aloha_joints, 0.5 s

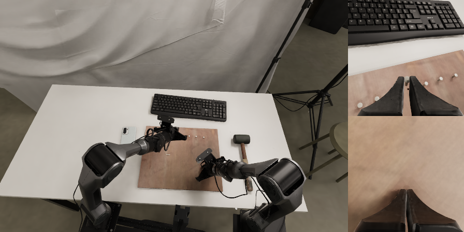R joints 44 97 -23 -11 -6 7, 227 -126 21, 35 29 -89, 65 -76 1, 0. L joints -34 106 -53 -26 -12 3, 381 18 110, 67 -40 -62, -35 -91 20, 6. Camera -104 15 946, 56 2 -83, 5 -100 1
[-0.588, 1.855, -0.927, -0.450, -0.201, 0.047, 0.06, 0.761, 1.698, -0.405, -0.186, -0.103, 0.114, 0.00]

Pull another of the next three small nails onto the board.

[-0.475, 1.772, -0.963, -0.519, 0.261, -0.128, 0.00, 0.763, 1.724, -0.375, -0.191, -0.065, 0.120, 0.00]
